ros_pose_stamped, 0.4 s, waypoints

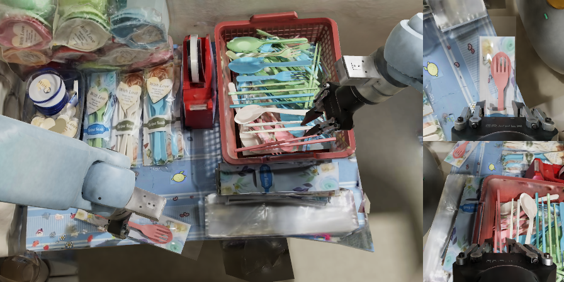R 480 -212 130, -4 42 -91, 100 9 0, 22. L 347 143 25, 0 0 -100, -92 40 0, 45. Camera 124 -2 1078, 34 -3 -94, -7 -100 0
right_pose: {position: {x: 0.4798, y: -0.2116, z: 0.1305}, orientation: {x: -0.658, y: -0.722, z: -0.145, w: 0.158}}
right_gripper: {position: 0.0222}
left_pose: {position: {x: 0.3472, y: 0.1433, z: 0.0248}, orientation: {x: 0.549, y: -0.836, z: 0.000, w: 0.001}}
left_gripper: {position: 0.0454}

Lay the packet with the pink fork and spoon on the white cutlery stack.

right_pose: {position: {x: 0.4800, y: -0.2117, z: 0.1305}, orientation: {x: -0.658, y: -0.722, z: -0.145, w: 0.157}}
right_gripper: {position: 0.0221}
left_pose: {position: {x: 0.3501, y: 0.1422, z: 0.0209}, orientation: {x: 0.549, y: -0.836, z: 0.002, w: 0.000}}
left_gripper: {position: 0.0789}
